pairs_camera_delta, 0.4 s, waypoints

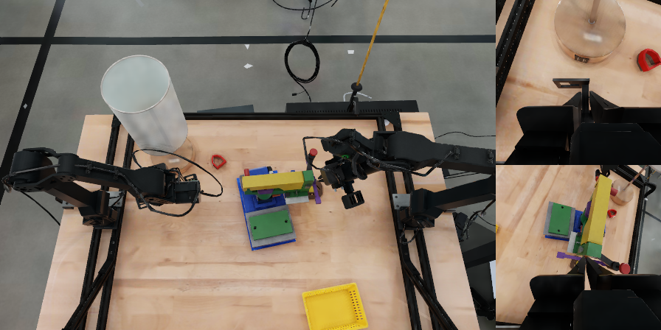R 196 35 903, -49 28 82, -31 -94 14, 0. L -228 76 1048, -2 0 100, 96 -28 2, 9. Camera 1049, -1 -40 -92

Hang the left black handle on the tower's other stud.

R: position x=-28 y=-45 z=+31 rotation rx=-10.5 ry=+19.6 rz=+5.8 | L: position x=+84 y=+39 z=-64 rotation rx=+7.1 ry=+25.2 rz=+9.1 grip=-9
